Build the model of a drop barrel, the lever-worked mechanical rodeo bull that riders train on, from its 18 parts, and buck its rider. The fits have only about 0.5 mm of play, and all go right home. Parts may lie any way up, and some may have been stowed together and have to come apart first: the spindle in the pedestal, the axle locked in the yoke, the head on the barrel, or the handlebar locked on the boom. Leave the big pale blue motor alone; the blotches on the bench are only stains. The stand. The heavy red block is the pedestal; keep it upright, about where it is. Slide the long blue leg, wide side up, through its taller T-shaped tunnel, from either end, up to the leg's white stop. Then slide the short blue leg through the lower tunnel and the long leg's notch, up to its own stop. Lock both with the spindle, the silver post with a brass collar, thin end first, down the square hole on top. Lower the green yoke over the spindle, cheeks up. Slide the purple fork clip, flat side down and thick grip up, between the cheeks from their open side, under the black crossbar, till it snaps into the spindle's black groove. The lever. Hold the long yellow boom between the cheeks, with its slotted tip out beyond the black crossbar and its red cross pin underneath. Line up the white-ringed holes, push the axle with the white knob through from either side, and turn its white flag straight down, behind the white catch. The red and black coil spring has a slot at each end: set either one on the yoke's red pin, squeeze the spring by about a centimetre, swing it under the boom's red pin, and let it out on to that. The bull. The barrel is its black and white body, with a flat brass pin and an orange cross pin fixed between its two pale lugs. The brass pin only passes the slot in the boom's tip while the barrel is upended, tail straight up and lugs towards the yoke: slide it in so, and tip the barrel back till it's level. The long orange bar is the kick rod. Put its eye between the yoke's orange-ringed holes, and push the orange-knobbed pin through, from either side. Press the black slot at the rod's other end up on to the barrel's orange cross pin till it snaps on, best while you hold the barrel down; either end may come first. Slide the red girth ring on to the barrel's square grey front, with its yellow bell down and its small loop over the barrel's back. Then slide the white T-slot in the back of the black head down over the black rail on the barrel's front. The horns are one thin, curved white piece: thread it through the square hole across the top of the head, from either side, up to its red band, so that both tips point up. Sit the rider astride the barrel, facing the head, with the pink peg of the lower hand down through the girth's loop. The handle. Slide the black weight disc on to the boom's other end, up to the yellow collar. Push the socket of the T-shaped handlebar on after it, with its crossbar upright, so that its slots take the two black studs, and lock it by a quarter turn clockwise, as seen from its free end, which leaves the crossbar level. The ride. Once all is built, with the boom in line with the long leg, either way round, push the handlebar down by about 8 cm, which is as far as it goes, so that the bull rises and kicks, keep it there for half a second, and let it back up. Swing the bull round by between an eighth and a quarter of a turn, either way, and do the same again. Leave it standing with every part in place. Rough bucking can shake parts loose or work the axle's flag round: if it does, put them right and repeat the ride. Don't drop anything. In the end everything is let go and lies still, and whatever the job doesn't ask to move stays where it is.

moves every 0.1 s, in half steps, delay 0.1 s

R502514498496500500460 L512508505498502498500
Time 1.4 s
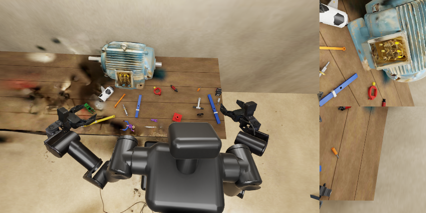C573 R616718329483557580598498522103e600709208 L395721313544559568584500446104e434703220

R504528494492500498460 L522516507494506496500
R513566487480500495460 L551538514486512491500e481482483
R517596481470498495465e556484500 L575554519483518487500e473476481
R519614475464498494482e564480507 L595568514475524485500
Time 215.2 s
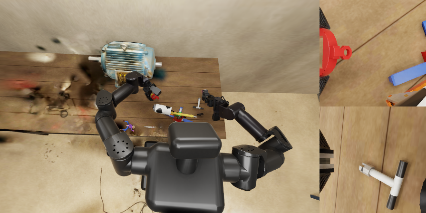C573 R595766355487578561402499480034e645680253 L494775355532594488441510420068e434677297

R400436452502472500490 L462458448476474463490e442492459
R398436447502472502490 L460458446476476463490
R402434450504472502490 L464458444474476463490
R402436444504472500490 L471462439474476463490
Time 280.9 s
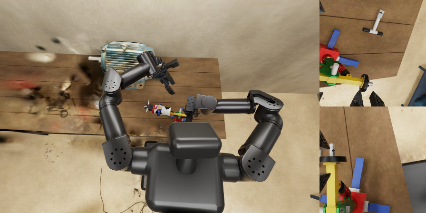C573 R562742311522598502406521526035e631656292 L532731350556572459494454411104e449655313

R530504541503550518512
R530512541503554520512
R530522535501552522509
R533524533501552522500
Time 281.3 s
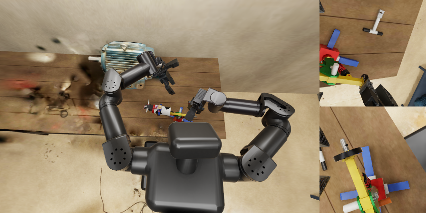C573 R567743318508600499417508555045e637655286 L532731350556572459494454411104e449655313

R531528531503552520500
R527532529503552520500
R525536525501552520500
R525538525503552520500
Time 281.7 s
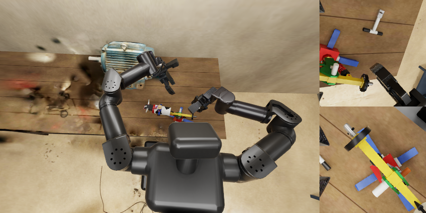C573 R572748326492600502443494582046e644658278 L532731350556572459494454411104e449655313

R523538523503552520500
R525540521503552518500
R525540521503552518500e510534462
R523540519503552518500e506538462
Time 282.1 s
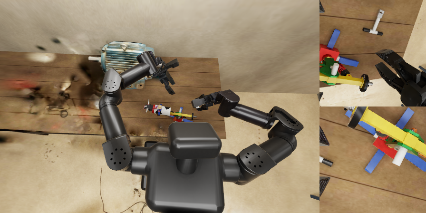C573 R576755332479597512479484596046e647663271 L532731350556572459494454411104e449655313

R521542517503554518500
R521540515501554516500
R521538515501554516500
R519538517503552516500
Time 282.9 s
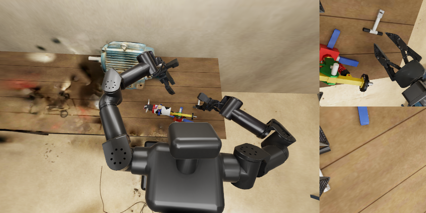C573 R583769342476589539557480580046e646677259 L532731350556572459494454411104e449655313

R512532511501554514500e472562463
R510532506501556514500
R512530507501554512500
R510526508501554512500
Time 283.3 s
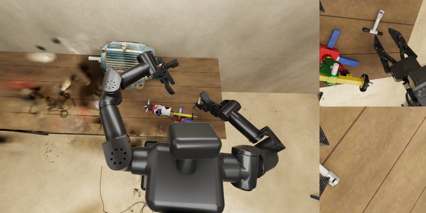C573 R586774345486586550585485550046e640687252 L532731350556572459494454411104e449655313

R508526508501554514500
R508524508501554514500
R512522505499554512500e437558465
R510520502499552512500e431556467
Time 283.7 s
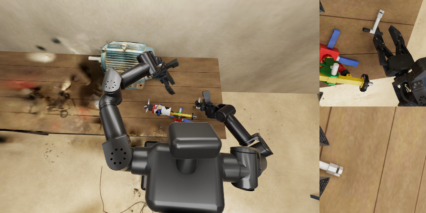C573 R590778349502583555599492508046e630699246 L532731350556572459494454411104e449655313

R504518498499542512500
R504516496500534510500
R504512496500522506500
R500510496498514504500
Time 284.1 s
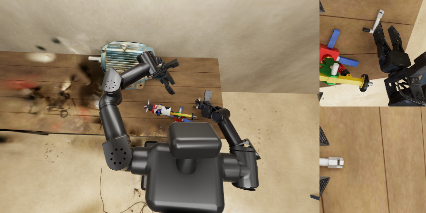C573 R591780349510583554599498485046e621705242 L532731350556572459494454411104e449655313

R500506496498506502500
R498504498
hold
hold
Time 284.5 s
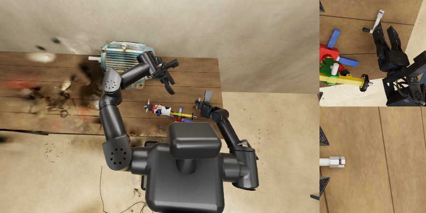C573 R591780349512584553598499481046e619707242 L532731350556572459494454411104e449655313

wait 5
R504520510
R507542522
R503546526
R499542526
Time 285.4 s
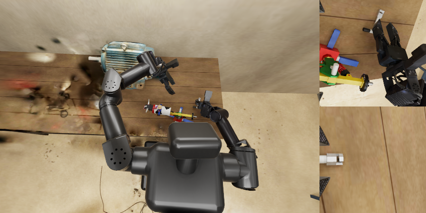C573 R593786351512584553598499480046e618707244 L532731350556572459494454411104e449655313

R499534522
R499528518
R497520516
R497514512
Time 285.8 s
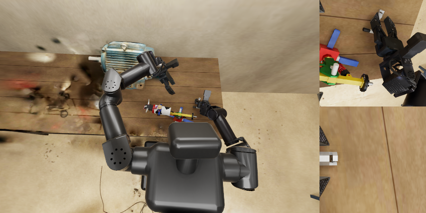C573 R594793355512584553598499480046e616708248 L532731350556572459494454411104e449655313

R496506508500500502460
R496502504500500500460
R496502500500500500463
R498504494498500500480
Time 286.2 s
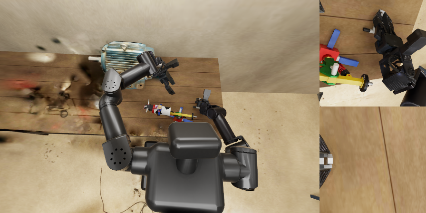C573 R593794357511584553598500480021e615708250 L532731350556572459494454411104e449655313

R498504494498500500479
R498504496498500500479
R498504496
R498504496
R498504496
R498504496
R498504496
R498504496
R498504496
R498504496
R498498496
R498490496
R500470498500498498490
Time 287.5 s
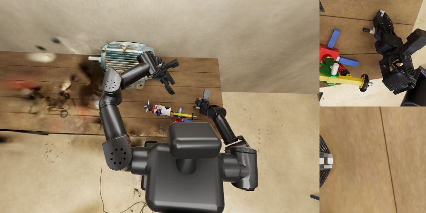C573 R593794357511585552598499480021e615708250 L532731350556572459494454411104e449655313

R504450502504496494490
R512444499513482481490
R515448485517468467490
R513458473518464463490
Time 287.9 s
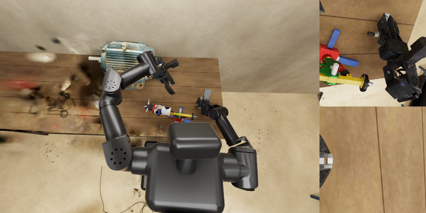C573 R596784355517579559599486491021e621705246 L532731350556572459494454411104e449655313

R507462472518464463490
R507468468516462463490
R506472464516462465490
R506474460518464465490e544468464
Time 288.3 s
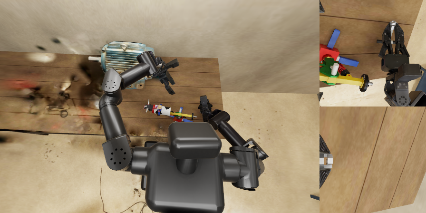C573 R600777350520567571592462510021e630700241 L532731350556572459494454411104e449655313

R502476458518462463490e538468466
R490478450516464463490
R484476447518464465490
R472472445518464465490
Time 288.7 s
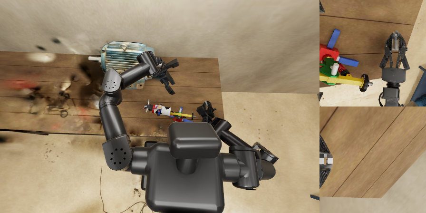C573 R601771342517551585572435524021e638693235 L532731350556572459494454411104e449655313

R472472443518466463490
R468470443518466465490
R471472441518466465490
R471470439518464463490
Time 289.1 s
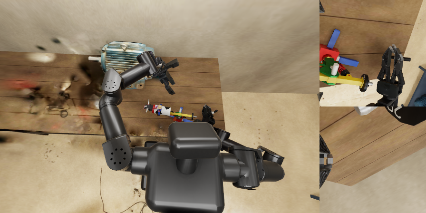C573 R596764332507534594544414527021e643687232 L532731350556572459494454411104e449655313

R471470437518464463490
R473468437518466465490
R473470437518466465490
R473468437518466465490
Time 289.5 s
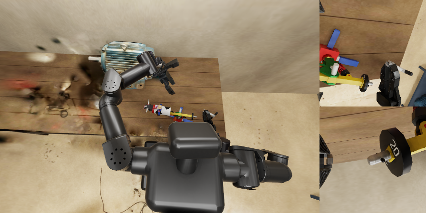C573 R591757320490519598511403520021e647682230 L532731350556572459494454411104e449655313

R475468435518466465490
R475472439517470469490
R474476445515472471490e509480484
R471492471507484484490
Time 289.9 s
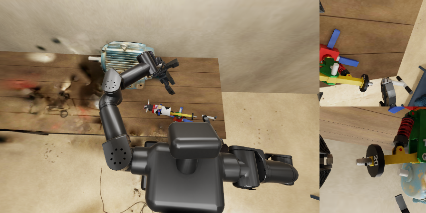C573 R586750309471510595482402505021e649677228 L532731350556572459494454411104e449655313

R474508493
R474504503
R480502503
R490500502
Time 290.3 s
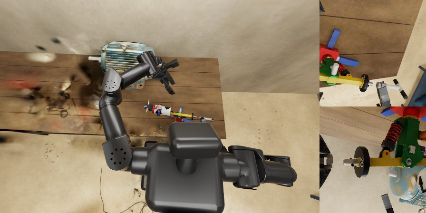C573 R582751307468510594478403503021e648679227 L532731350556572459494454411104e449655313

R494496502
R496496500
R496496500
R496496500
R494496500
R494496500
hold
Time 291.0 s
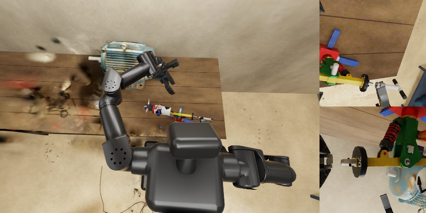C573 R581751307468510594478403503021e648679227 L532731350556572459494454411104e449655313

hold
hold
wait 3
R492502506
R481506511500502500490
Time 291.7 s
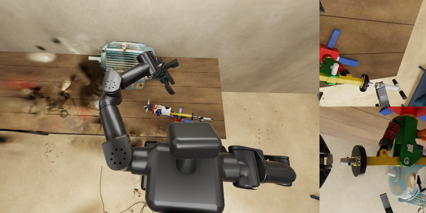C573 R580750307467510594478403503021e648679227 L532731350556572459494454411104e449655313

R488504507
R496502502
hold
hold
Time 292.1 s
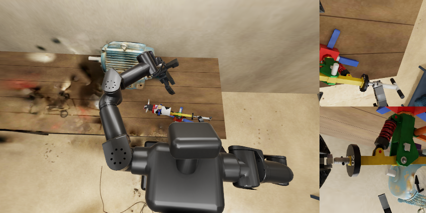C573 R578751308468510594478402503021e647682227 L532731350556572459494454411104e449655313

R496502502
R490504504
R486504503
R484504503
R484504503
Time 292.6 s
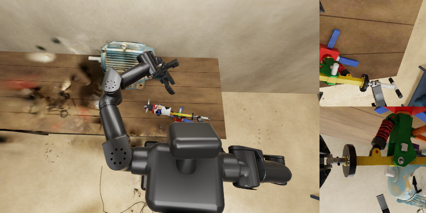C573 R576751309468510594478403503021e646683227 L532731350556572459494454411104e449655313

R484504503
R490504502
hold
hold
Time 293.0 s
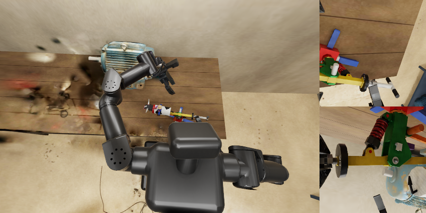C573 R573752309468510594478402503021e644685227 L532731350556572459494454411104e449655313

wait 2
R496502502
R492502502
R490502502
R488504499
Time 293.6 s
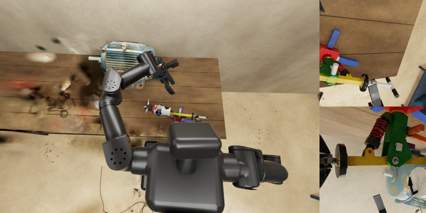C573 R573752310469509594478403502021e644686227 L532731350556572459494454411104e449655313

R490504500
R494502500
hold
hold
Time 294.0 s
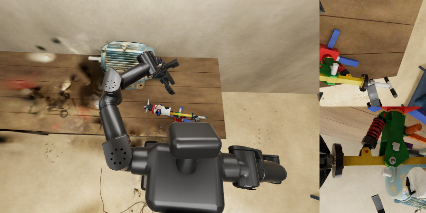C573 R571752310468510594478403502021e643686228 L532731350556572459494454411104e449655313

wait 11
R500500500486502505490
R500500500472506507490
R500494502468508509490
R500494502466508509490
